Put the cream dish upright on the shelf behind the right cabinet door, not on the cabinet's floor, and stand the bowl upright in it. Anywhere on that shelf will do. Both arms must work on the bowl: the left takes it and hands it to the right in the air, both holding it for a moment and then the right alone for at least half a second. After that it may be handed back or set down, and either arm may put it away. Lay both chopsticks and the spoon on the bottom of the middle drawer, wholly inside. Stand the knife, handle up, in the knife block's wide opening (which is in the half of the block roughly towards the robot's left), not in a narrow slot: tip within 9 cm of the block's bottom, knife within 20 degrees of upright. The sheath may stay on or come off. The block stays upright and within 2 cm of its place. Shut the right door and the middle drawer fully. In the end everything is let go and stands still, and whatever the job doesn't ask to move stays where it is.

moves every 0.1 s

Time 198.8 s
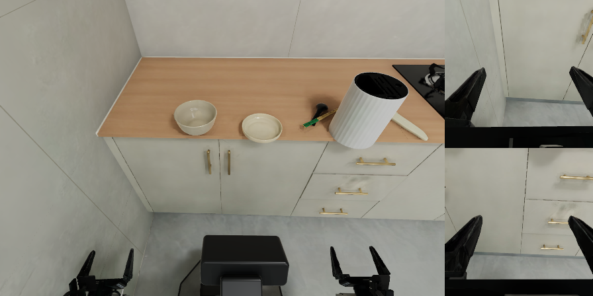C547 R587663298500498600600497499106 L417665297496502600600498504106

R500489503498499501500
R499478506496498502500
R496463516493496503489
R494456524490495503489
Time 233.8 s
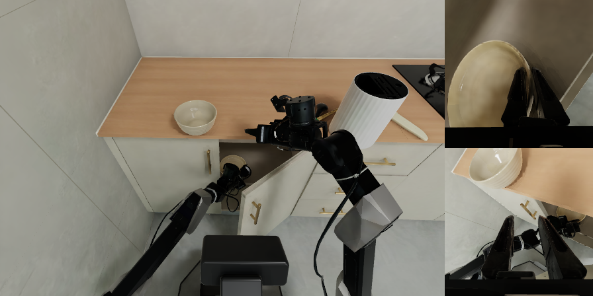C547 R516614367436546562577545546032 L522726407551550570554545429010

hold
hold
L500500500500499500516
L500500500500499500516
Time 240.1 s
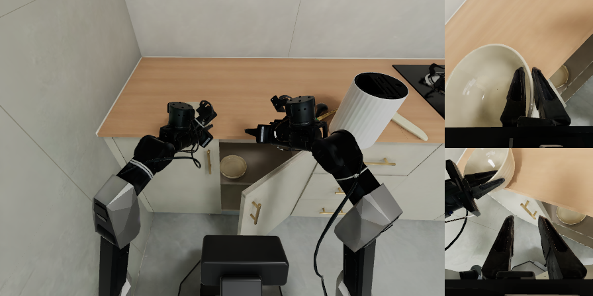C547 R516614367436546562577545546032 L486622384544541580567543440012

L499481498505500498490
L499481499506500498490
L500483499505500498490
L499481499505500498490
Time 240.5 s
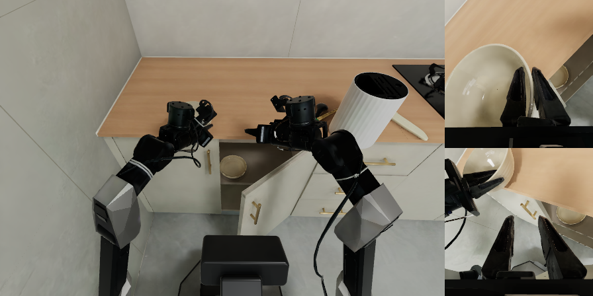C547 R516614367436546562577545546032 L486621385544540580568544441012

L499483499505500499490
L499491499503500500490
L500497499
hold
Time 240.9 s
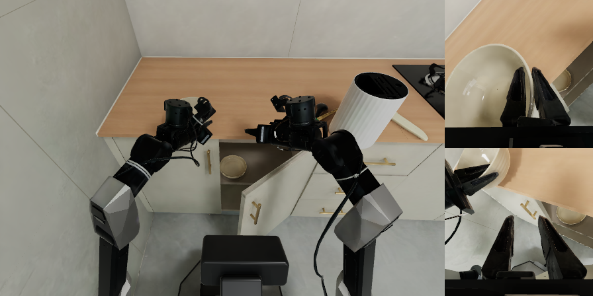C547 R516614367436546562577545546032 L486617384544537582568545442012

hold
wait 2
L506499490499503499490
L511499480498506499490
L517499470497510499490
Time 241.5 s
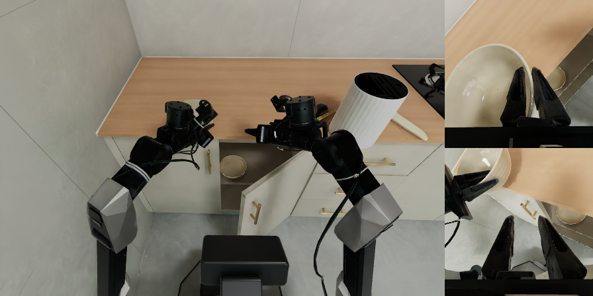C547 R516614367436546562577545546032 L488618380549539578565544438012

L520498466497511499490
L519499467497510499490
L519502467498509499490
L518505466497509499490
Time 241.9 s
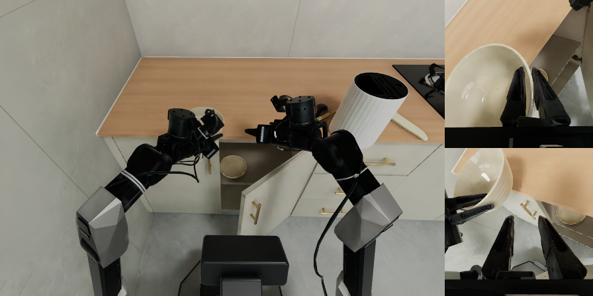C547 R516614367436546562577545546032 L495618367559540570557541429012

L519506466497510499490
L519508467498509500490
L518509469499508500490
L516511471499507500490
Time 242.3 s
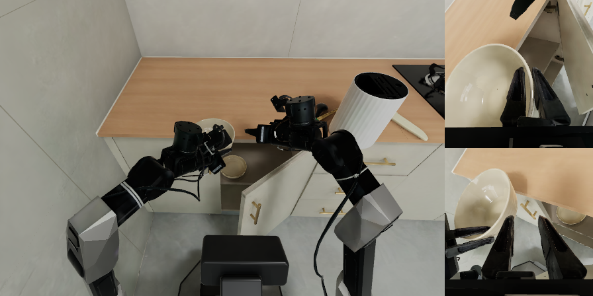C547 R516614367436546562577545546032 L502620355566541563549540422012

L512509479499505500490
L509507483499504500490
L508506487499504499490
L507506488499503499490
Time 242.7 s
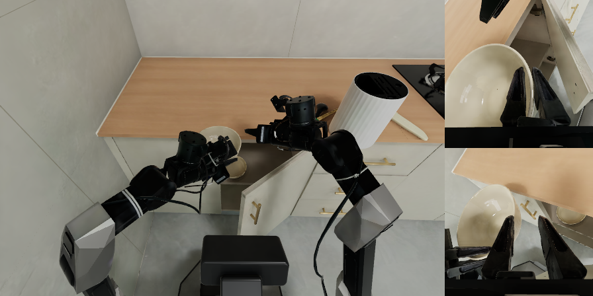C547 R516614367436546562577545546032 L506623348570541559544540420012

L506505489500503500490
L506505491
L505503493500502500490
L504503493
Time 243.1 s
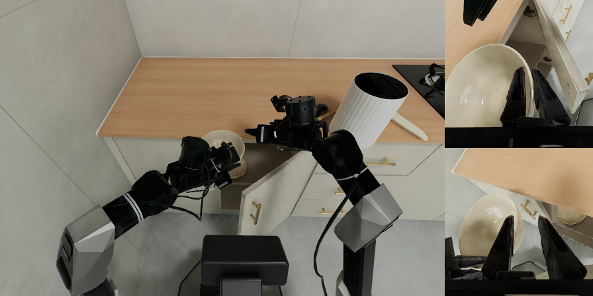C547 R516614367436546562577545546032 L508624345571541557542540418012

L504503493499502500490
L504503493
L502502496
L501502498
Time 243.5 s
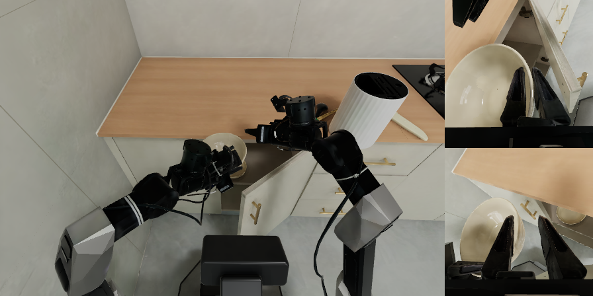C547 R516614367436546562577545546032 L509625343572542555541540418012

hold
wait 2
R493508500
R486516499501500499500
R489514496
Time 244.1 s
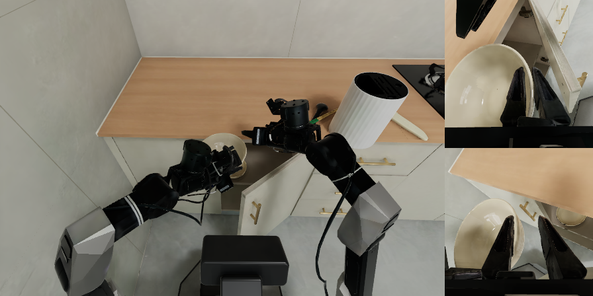C547 R513618368437546562577544546032 L509625343572542555541539418012

R490512495
R491508497502500500500
R491511496
R492510496
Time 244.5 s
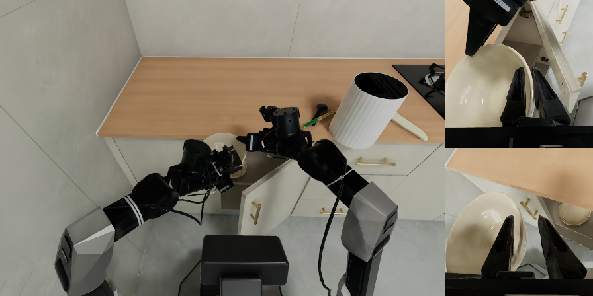C547 R510623367437546563578543546032 L509625343572542555541539418012

R495506498
R496504498
R496505498
R495505498
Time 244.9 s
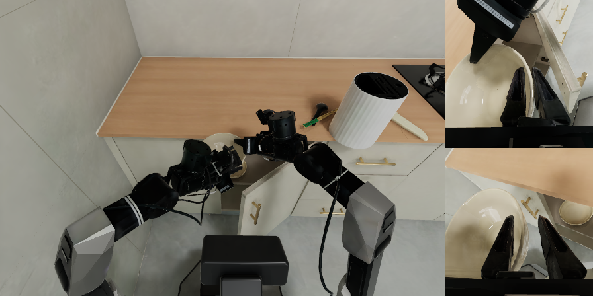C547 R508625367437546563578543546032 L509625343572542555541539418012

R495505499
R496505499
R497504499
R498502498500500500468
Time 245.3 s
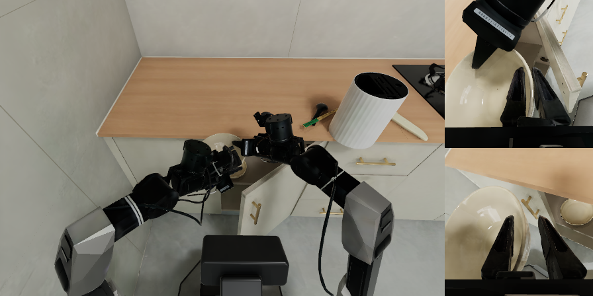C547 R507627367437545563577543547026 L509625343572542555541539417012

R499499498500500500468
R502501500500501499481
R502500500500500500484 L500498500
R502500500500500500484 L500497500
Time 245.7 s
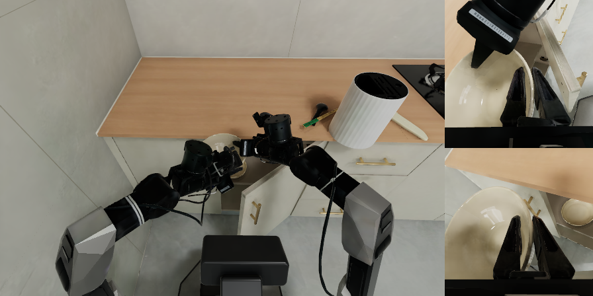C547 R506627367437545563577543547017 L509626343572542555540539417012

R502500500500500500484 L500498500
L499497500
L499497500
L499498500
L499498500
L499498500
L499498500
L499498500
L499498500
L499498500501500499521
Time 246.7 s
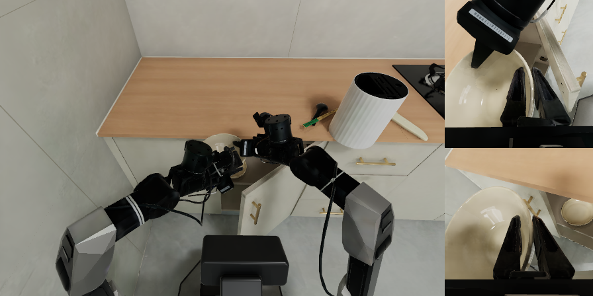C547 R507627367437545563578543546016 L509625343573542555540539417014

L499498500501500499521
R500499500500500500487 L498501501500499500516
R498494500501500501489 L499513502497499503500
R497489500503500502489 L503518501496500504500
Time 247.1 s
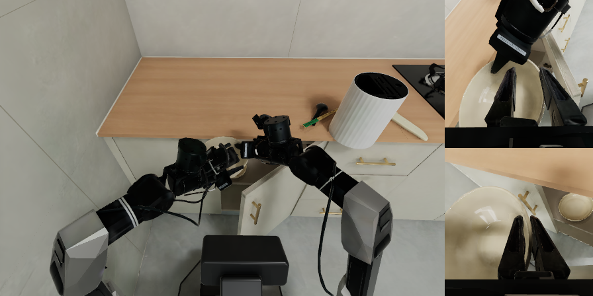C547 R507629367438549562579542546012 L508621343574537557542541419031

R498490500502500502489 L503515500497501503500
R499494499 L502509500
R498495499 L499499495
R499497499 L497488490
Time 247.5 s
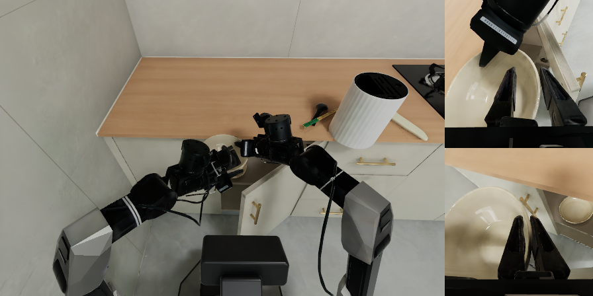C547 R507628367438547563578542546012 L508624342572542555540539417031

R500498499 L495473485
L493465481
L495473486
L498485493
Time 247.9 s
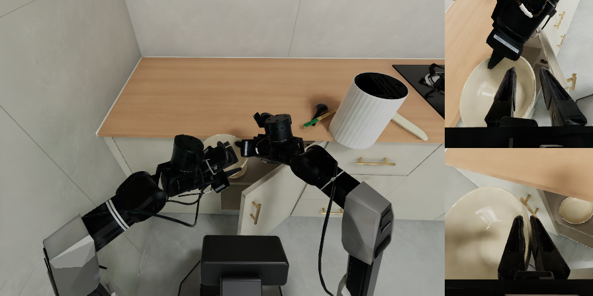C547 R507628367438547563578542546012 L506615338573540556541540418031

L500495498
hold
L501499499
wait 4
L500507499501501505500
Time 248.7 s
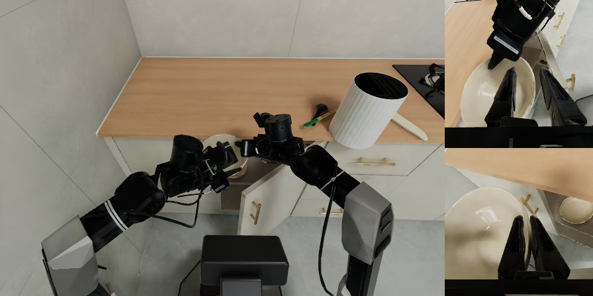C547 R507628367438547563578542546012 L506615337573540556540541418031

L500516499502502510500
L501521501501503510500
L502519504500502506500
L501515505500501504500
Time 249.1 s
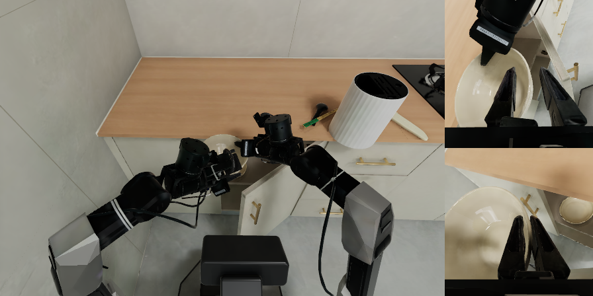C547 R507628367438547563578542546012 L506621337570547554533546418031

L500511504500501503500
L500508505
L500507505
L500508505
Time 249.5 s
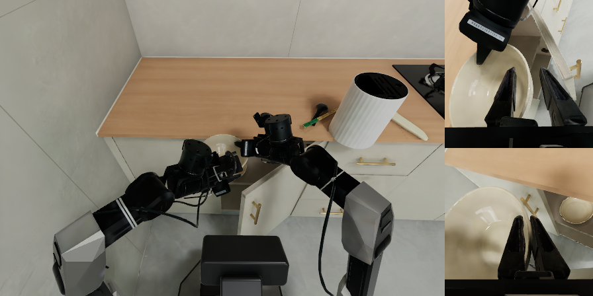C547 R507628367438547563578542546012 L507624339569548554532547418031

L500509505
L500508505
L500507505
L500504503500500500468
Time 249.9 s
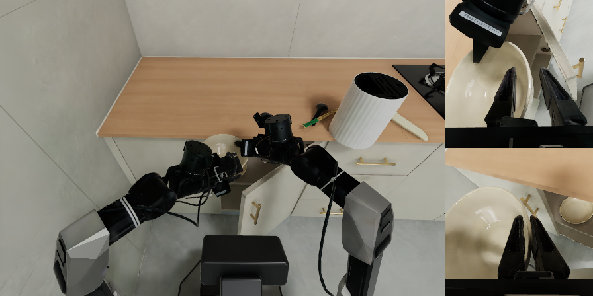C547 R507628367438547563578542546012 L507627340569548554532547418025

L500502502500500500468
L500501501500500500482
R501502501 L499499502501499500491
R501502501 L499499502501499500491
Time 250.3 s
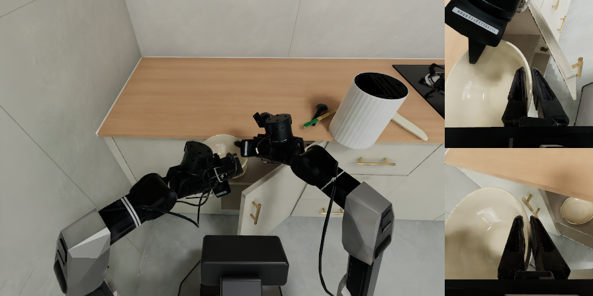C547 R507627366437546562577543547012 L507627340569549553531546417010

R501502501 L499499503501499500491
R500502501 L499498502
R500502501 L499499502
R500502501
R500502501
L499499501
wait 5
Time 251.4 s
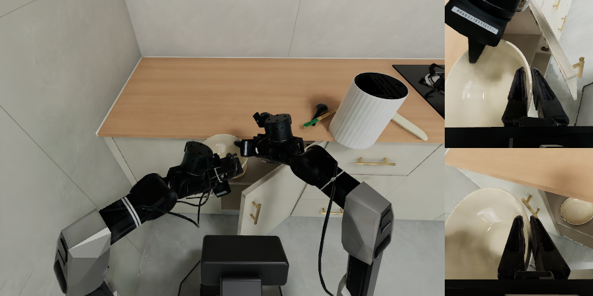C547 R507627367437546563578542547012 L507628340569549554532546417010

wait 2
R500500500500500500521
R501500500500500500521
R500501499501499499516
R499503498 L503492497501503498491
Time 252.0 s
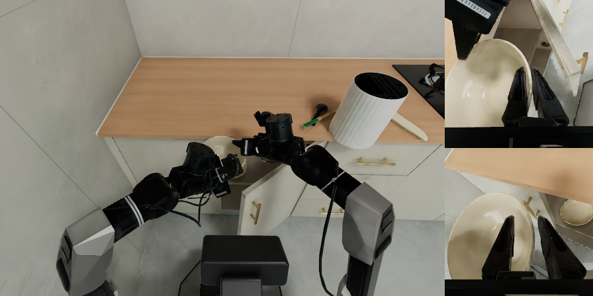C547 R507626367437545564578543546031 L506630341567551554532546417010

R499503499 L503490497501502498491
R500504500 L501492498
R500503500 L500496499
R505494498
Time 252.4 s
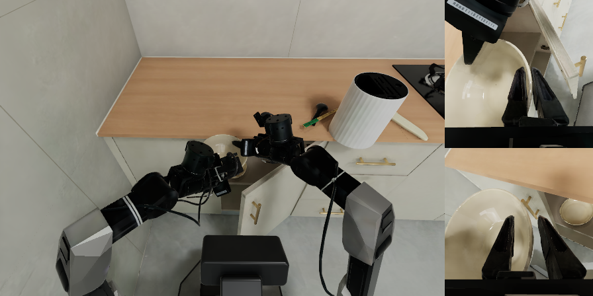C547 R507627367438546563578542546031 L507628341568550554532546417010

R511483497
R519474493 L497511503499500499491
R524472490501500499500 L493522508498500498491
R526483483501499495495 L489535511497499499491
